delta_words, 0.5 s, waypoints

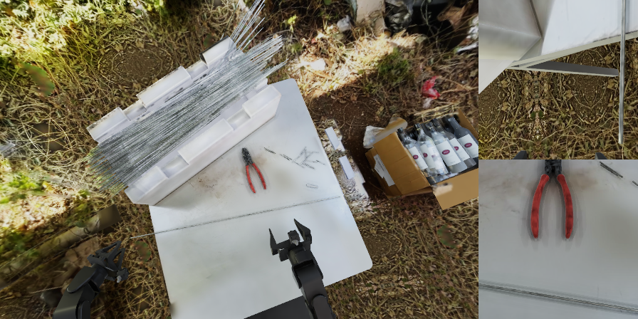R 137 867 -5, -29 54 79, 94 0 35, 86. L -425 924 -73, 30 65 70, 14 69 -71, 33. Camera 1029, -1 97 25, 100 1 0

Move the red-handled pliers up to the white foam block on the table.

R right 0 tipaway 0 open 2 L left 2 up 8 away 3 tipaway 1 open 1
